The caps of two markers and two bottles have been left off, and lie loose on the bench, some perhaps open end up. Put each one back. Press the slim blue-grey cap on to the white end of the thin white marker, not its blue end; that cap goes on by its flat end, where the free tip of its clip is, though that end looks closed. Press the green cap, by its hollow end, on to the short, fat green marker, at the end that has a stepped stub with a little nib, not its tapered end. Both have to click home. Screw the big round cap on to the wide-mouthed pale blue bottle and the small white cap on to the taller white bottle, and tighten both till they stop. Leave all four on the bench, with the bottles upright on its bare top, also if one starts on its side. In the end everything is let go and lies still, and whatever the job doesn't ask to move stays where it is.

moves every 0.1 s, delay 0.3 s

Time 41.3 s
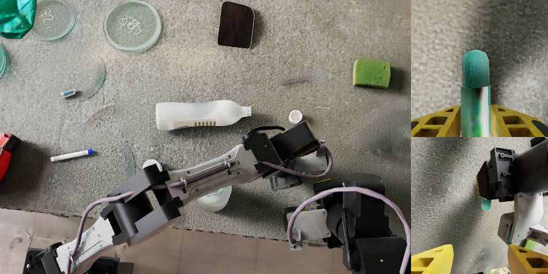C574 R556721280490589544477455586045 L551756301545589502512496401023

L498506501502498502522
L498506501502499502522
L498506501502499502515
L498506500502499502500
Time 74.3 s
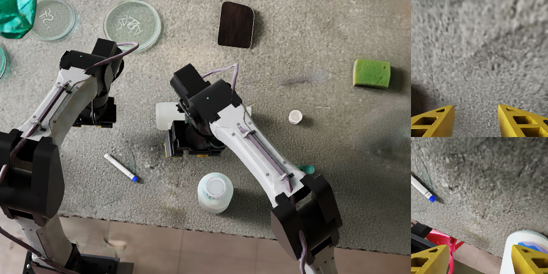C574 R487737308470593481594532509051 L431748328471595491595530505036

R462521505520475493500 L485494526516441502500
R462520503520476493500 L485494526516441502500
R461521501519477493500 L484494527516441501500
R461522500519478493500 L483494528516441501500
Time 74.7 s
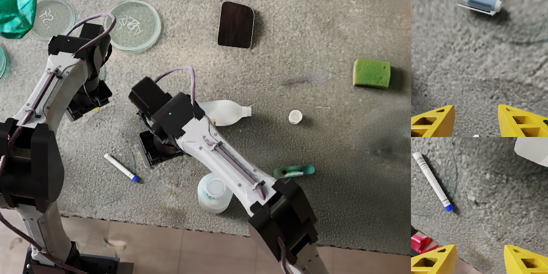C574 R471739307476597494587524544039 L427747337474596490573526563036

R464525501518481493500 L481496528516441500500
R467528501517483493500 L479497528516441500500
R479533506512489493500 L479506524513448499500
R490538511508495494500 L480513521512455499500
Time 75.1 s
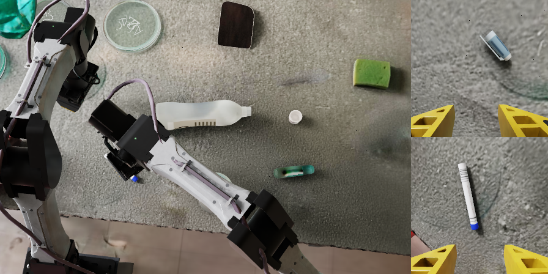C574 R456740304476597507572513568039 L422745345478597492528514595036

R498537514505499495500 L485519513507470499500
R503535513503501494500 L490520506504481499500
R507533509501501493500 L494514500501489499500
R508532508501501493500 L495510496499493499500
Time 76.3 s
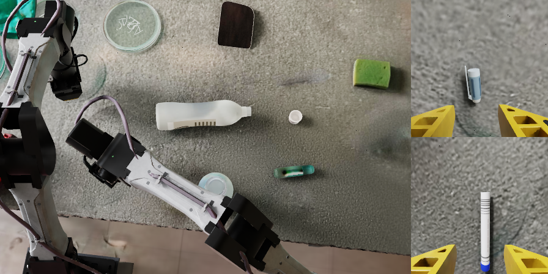C574 R447750304477596516562501578039 L415751353483598496471499596036

hold
R500498501
hold
hold
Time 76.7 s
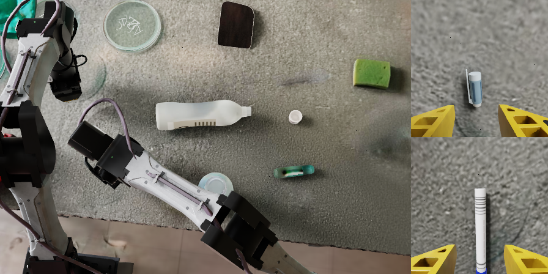C574 R448753305480597516562500578039 L415752353483598495470500595036

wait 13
R497505504 L498509500500497500500
R495511508 L496519499500494500500
R494512508 L496523498499495500500
R495512507 L495522496498496500500
R494513505 L495515498499497499500
R492513505 L495510499
R493513504 L496505500500498499490
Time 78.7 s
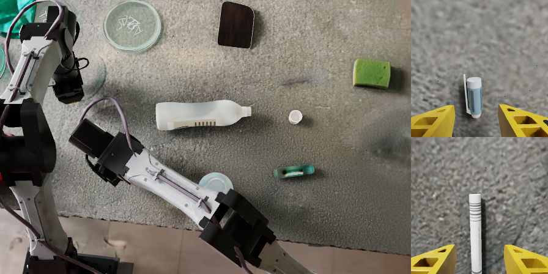C574 R448755306481597516563499578039 L414757353483598495467499595036

R495512503 L498503499500498500490
R496508502500500500488 L498503499500498500494
R497506502500500500488 L498503499
R497504502500500500494 L498503499
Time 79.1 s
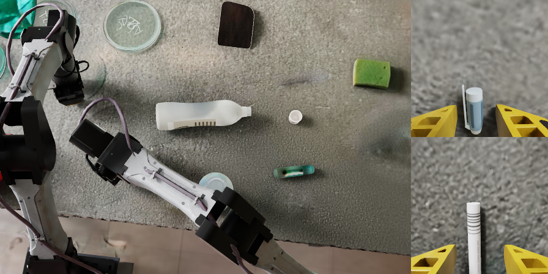C574 R446758307480597517562499578039 L414760353483598495467499594032

R497503502 L498503499
R496503502 L498503499
R497503502 L498503499
R499504501500500500473 L498503499500499499473
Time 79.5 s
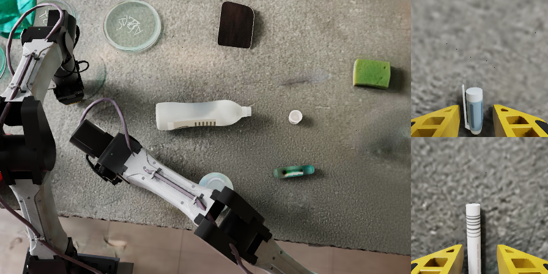C574 R446760307481597516562499578027 L414760353483598495466499594027

R500502500500500500473 L498503499499499499473
R500501500500500500490 L498503498499499499490
R500501500500500500491 L498503498499499499490
R500501500500500500491 L498503499499499499490
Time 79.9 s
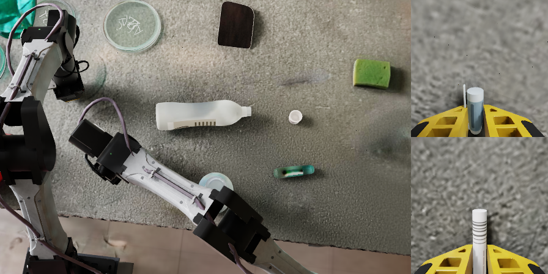C574 R446760308480597517562499578010 L414760353483598495466499594011

L498503498
L498503499
L498503499
L498503499
L498503499
L498503499
L498503499
L498503499
R500497500 L499492499500500500490
R500494500 L500482500
R500488500 L497466494500505497490
R499482500 L493450491502509494490
R498477501 L488433481507520488490
R498476501 L484421471511530483490
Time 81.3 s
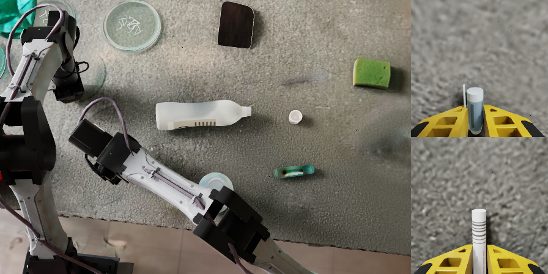C574 R446760308481597516562499578010 L414760351483598491466503594011

R501477497499499501490 L488421457514541481490
R503477494498499501490 L495430451516548481490
R506475490496498502490 L505443451519554484490
R507469488494497503490 L511450455523557487490
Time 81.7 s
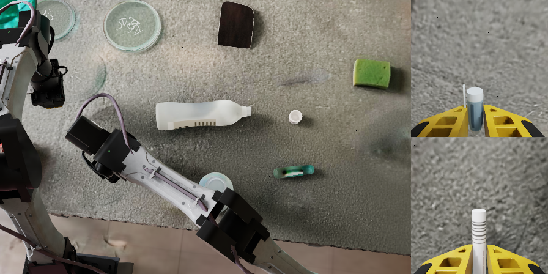C574 R446755308481597516562499578010 L408744341493600495482504598011

R510462486494496505490 L516457461526557492490
R509454486494496508490 L519460465529557496490
R510447486495496510490 L521466471531556501490
R511446485496496510490 L521469475532555505490
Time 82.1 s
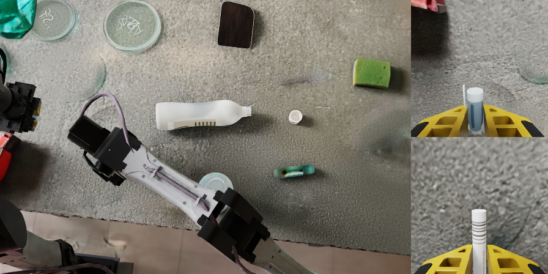C574 R449755304485598509561502579010 L406727324509599511527487596011

R513451484496496508490 L522473479532554509490
R514455483495496507490 L522476482533553512490
R515457483495496507490 L522479485533552515490
R515457483496497508490 L522481486533550518490
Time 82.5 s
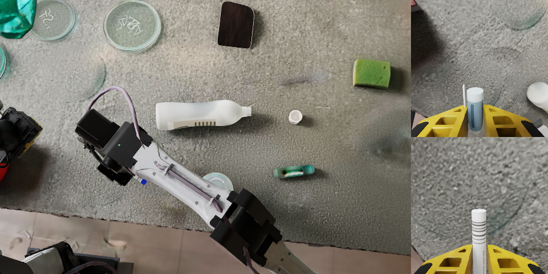C574 R452746302479598503559510580010 L411719313519593530569465564011

R515455483497497508490 L524482489532550520490
R515454483497497508490 L525483490532549522490
R516456482497497508491 L525485492532548523490
R517458481497497508491 L525487493531547525490
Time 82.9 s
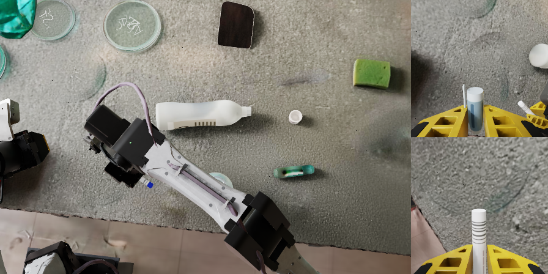C574 R457739298475597497556517581010 L417715307524585547593466513011

R518460480497497507491 L525488494531547526490
R518460479497497507490 L526489494531546527490
R517461479497497507490 L528490494531546528490
R517463479497498507490 L529490494531546528490
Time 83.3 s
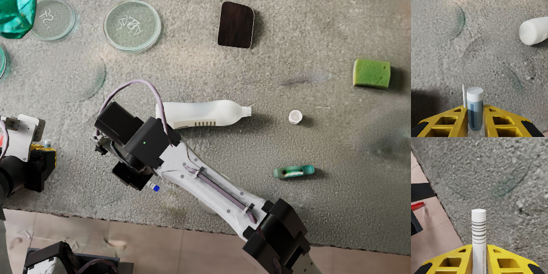C574 R461730295470595493554522581010 L422713304528576559594492466011

R515465480497498507491 L529491495530545529490
R515467481497498506490 L529491495531544530490
R512469482497498506490 L530494494531544530490
R511471483497498506490 L531494494531543530490
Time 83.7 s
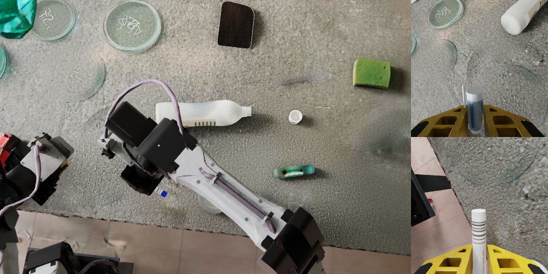C574 R465723291467594490551527581010 L428712302534566567568532434011

R504474486498498505490 L534496493531543529490
R499476488498497504491 L536497491531542529490
R494478493499498504490 L536498488526536524490
R489480497501498505490 L534498486521528520490
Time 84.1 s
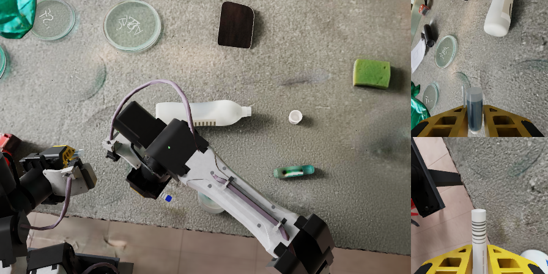C574 R468718288464592486550531581010 L436712301543559568523566429011

R491490497499498503490 L525497488514516513490
R493496496 L516496491509507507490
R495495495 L506496496505501503490
R496493495 L501495498503499501490
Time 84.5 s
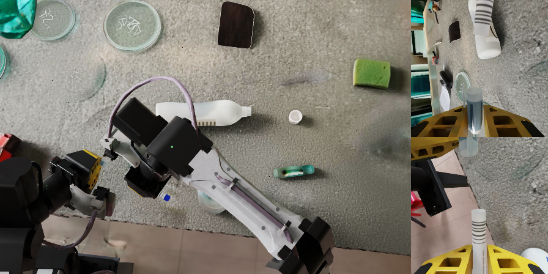C574 R467714288462591487548532581010 L448713298555554563481582446011

R498491494 L500494499503499500490
R498492494 L501493498503500499490
R498492494 L502493498503501499490
R498492493 L503493497503501498490
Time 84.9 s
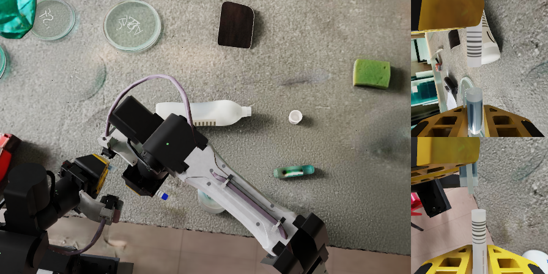C574 R466715288462592486548533581010 L450714296554555563475583450011

R498493495 L503494498
R499496496 L502496499
R499496497
R499497497
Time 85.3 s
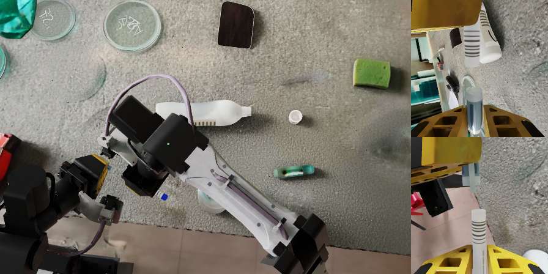C574 R466714288462591485548534581010 L450713296554554565475584451011

R499497498
R500498498
R500498499
hold
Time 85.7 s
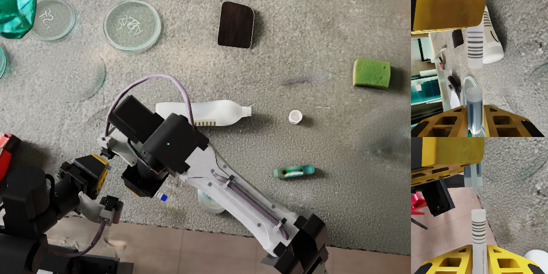C574 R466713287461591484547534581010 L451713296554553565476584452011

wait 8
R500496499
R499494497
R498493498
R498495498
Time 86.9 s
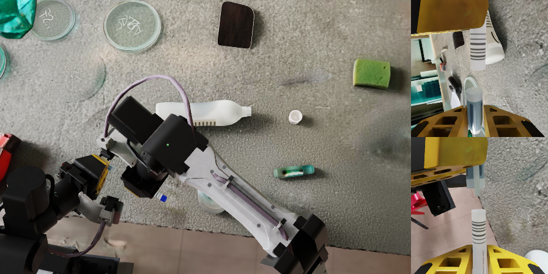C574 R465713287461591484547534581010 L451712296555553565476584452011

R499497500
hold
hold
hold
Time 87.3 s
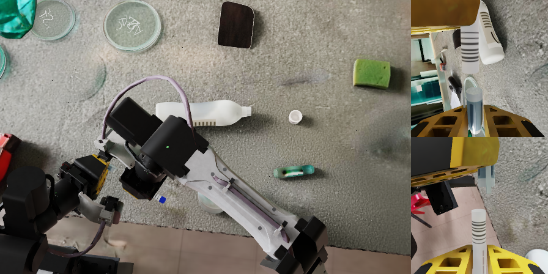C574 R465711286461591484546534582010 L451712296555553565476584452011

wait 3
R500502501
R500502501
R500502501
hold
R500502501
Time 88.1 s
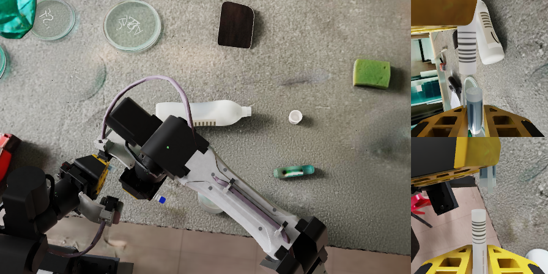C574 R465710286461591484546534582010 L451712296555553565476584452011

R500502501
R500502501
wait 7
R500502500
R500503499
R500503499
R500503499
R500503499
R500503499
R500503499
R500504499
R501503499
R501502499
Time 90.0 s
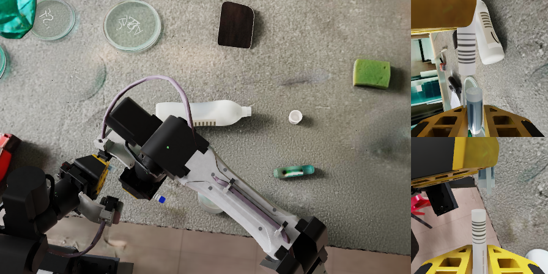C574 R465710286461591485547534582010 L451712296555553565476584452011

hold
hold
hold
hold
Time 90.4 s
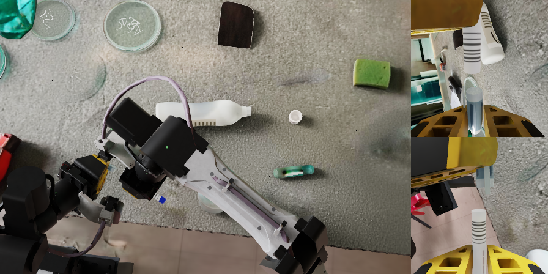C574 R465711286461591484547534581010 L451712296555553565476584452011

L503500498500502500490
L506500496500503500490
L506500496500504500490
L505500497
L504500497500502500490
L504500497499502500490
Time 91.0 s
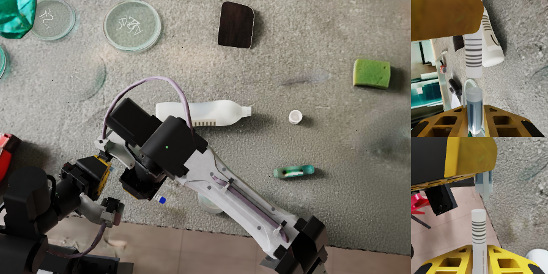C574 R465712286461591484547534581010 L452712295556553564475584453011

L502501498499501500490
L502501498499501500490
L503501498499502500490
L504500497
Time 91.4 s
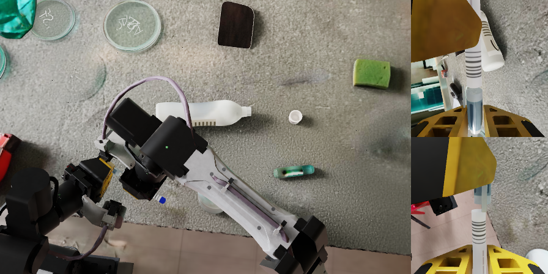C574 R465712286461591484547534581010 L453712294558552562473585454011

L505500497499503500490
L505500496499503500490
R498497500501500501490 L508499495499503498490
R496497502501500502490 L510498493499503497490
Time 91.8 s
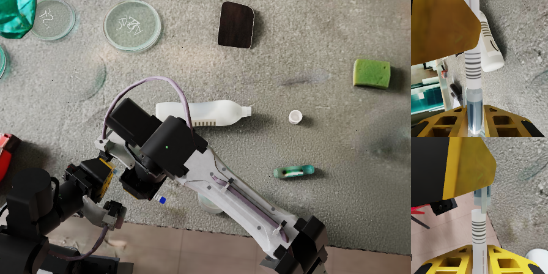C574 R465712286462591484547534581010 L454712294558553562473584454011

R493496503501500504490 L513497490498506495490
R491495504502499505490 L515496488497508493490
R490494505502499505491 L518495485496511492490
R488493505503499506490 L521495483496513491490
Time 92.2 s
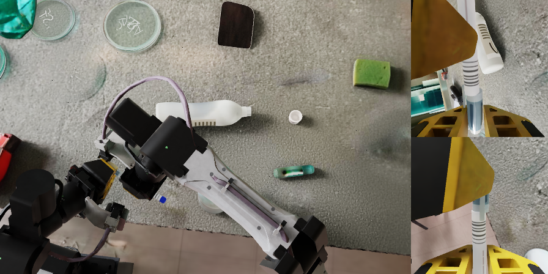C574 R465712286462591485547533582010 L455713294558553562471584454011

R488493505503499506490 L521495483496513491490
R489493505502499506490 L521495483496513492490
R492495503501499504490 L514496488498509494490
R495496502501500503490 L508497494499505496490
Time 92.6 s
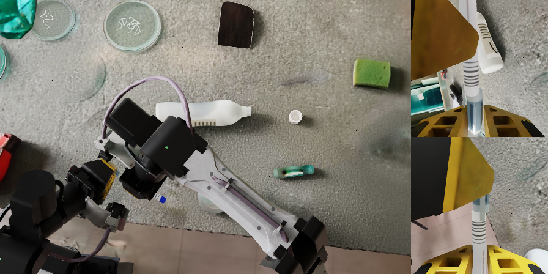C574 R465712286462591485547533582010 L455713293558553562472584454011

R496497500500500502491 L504498497499502497490
R499498499 L500499500499500499490
R498498499
R498497499 L501498500
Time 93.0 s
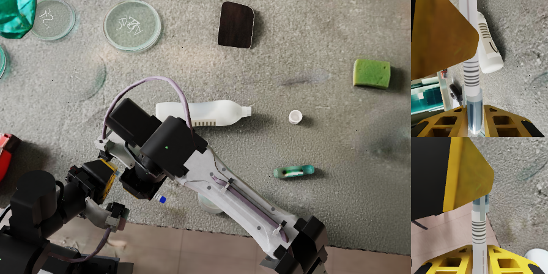C574 R465712286462591485547533582010 L455713294558553562473584454011

R499497499 L502498499
R499497499 L502498499
R499497499 L502498499
R499497499 L502498499
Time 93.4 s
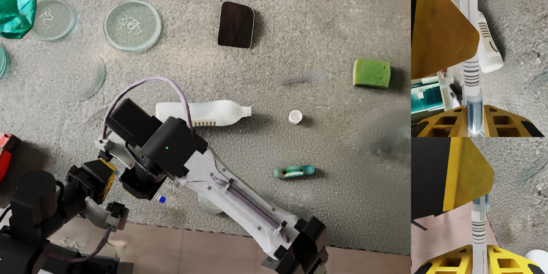C574 R465712286461591485547533582010 L454713294557553562473584454011

R499497499 L503498499
R499497499 L503498499
R499497499 L502498499
R499497499 L502497499
R499497499 L502497499
R498497500 L502497499
R498497500 L501497500
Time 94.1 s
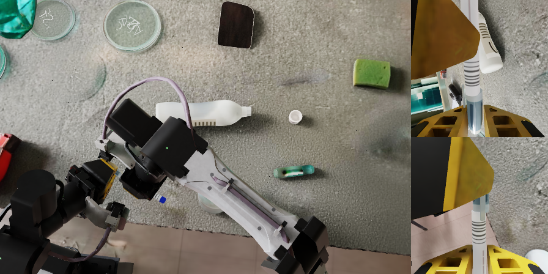C574 R465712286461591485548533581010 L455713294558553562473584453011

R498497500 L500497500
R498497500 L500497500
R498497500 L501497500
R498498500 L501498500
R498498500
R498498500
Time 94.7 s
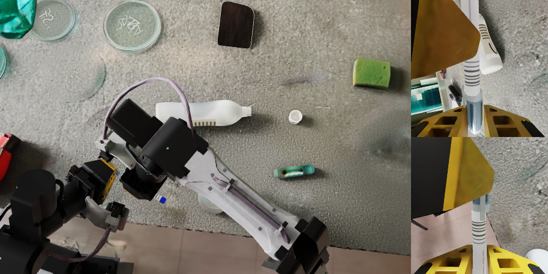C574 R465712286461591485548533581010 L455713293558553561473584453011

R498498500
R498498500
R498498500
R499498500
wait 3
L500501499500500500522
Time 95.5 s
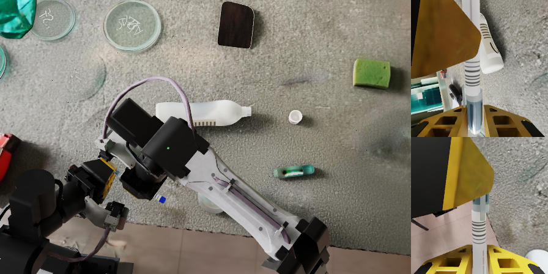C574 R465712286461591485547534581010 L455712294558553562473584453011

L500501499500500500522
L500501500500499500516
R505506501500500495490 L496502503501497502500
R506507502501501495490 L495503503501497502500
R505508503501501495490 L494503503501496502500
R505510503501501495490 L489499500501497503500
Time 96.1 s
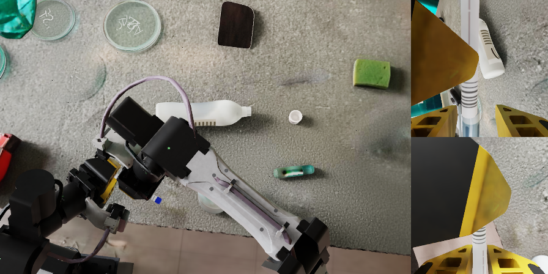C574 R463710286457589484545537581010 L456712293561552560474584453032

R504510503501501495490 L483495497500497503500
R503509501500500496490 L478488491
R503508502499501497490 L477481487503502501500
R501520508503500496491 L489477487508505501500
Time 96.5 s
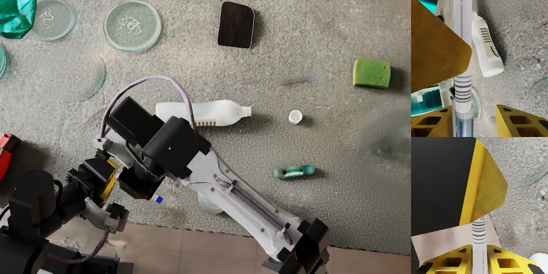C574 R464709286458589485545535582010 L454712293559553561474584452032

R498533513505499495490 L503475489513509500500
R496553517509496492490 L509481491510509500500
R494566519512493490490 L506490494505506500500
R494578518514490488490 L503495496502504500500
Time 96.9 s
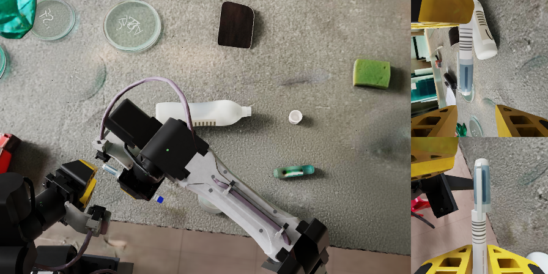C574 R464710286460590486546533582010 L446709291553556564476582448032

R495582517516489487490 L503497497502503500500
R499573515515491488490 L503497497502503500500
R501562514513493490490 L502497497
R503547510509495493490 L502497498
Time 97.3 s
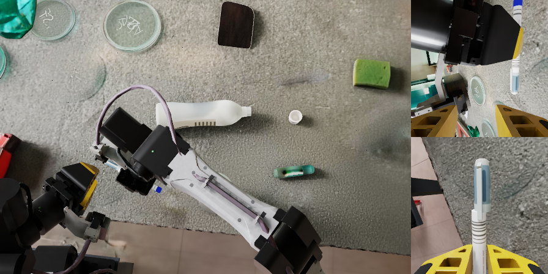C574 R460732294467594498543517589010 L448705289557551564473586456032

R503538506506497496490 L502498498
R503530501503498497490
R502525498
R501521497
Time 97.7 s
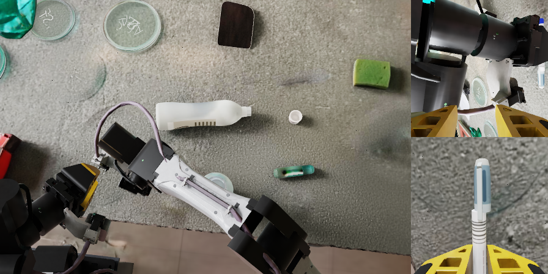C574 R460751298474596508537502593010 L448705289558550564473586458032

R500518496
R500514496
R500510496
R500508496499499499523
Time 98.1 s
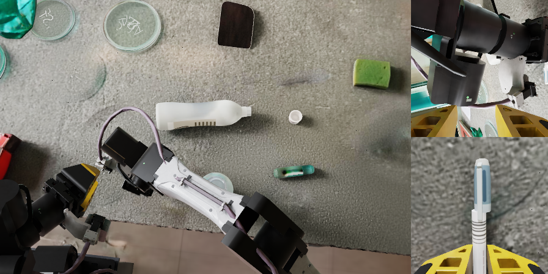C574 R460757299475596510537499593010 L448704288558550564472587458032

R500508496499499499523
R500507496499499499516
R500507496
R500507497
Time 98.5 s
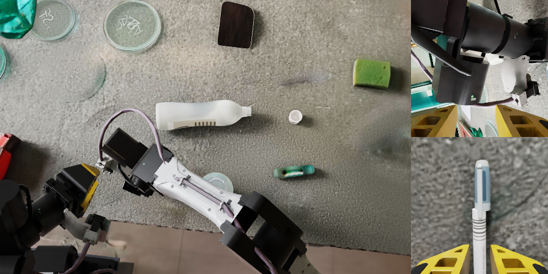C574 R460758299476596510537499593023 L448704288558550564472587458032

R500505498
R500502499
hold
hold
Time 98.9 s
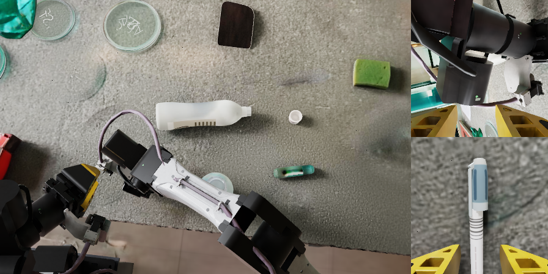C574 R460759298477597510536499593032 L448704288558550564472587458032

hold
R503491500
R506483501
R510469499
R511453500
R525451514499513501505 L507497508501504497500
R537453528497525500505 L514493516502508494500
